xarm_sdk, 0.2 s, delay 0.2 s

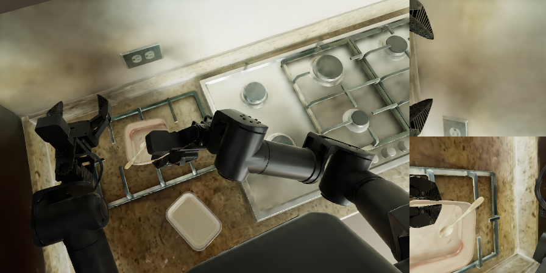R 384 103 79, 16 63 -76, 98 -15 9, 2. L 598 227 198, 96 -13 -23, -14 -99 -1, 95. Camera 170 26 812, 30 -11 -95, -35 -94 0
right.set_servo_cartesian([383.9, 103.5, 78.7, 173.5, -39.8, 85.5])
right.set_gripper_position(21)
left.set_servo_cartesian([597.8, 227.3, 198.4, -177.1, -76.4, -10.8])
left.set_gripper_position(850)

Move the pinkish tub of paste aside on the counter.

right.set_servo_cartesian([383.0, 104.9, 85.1, 173.5, -40.0, 85.6])
right.set_gripper_position(0)
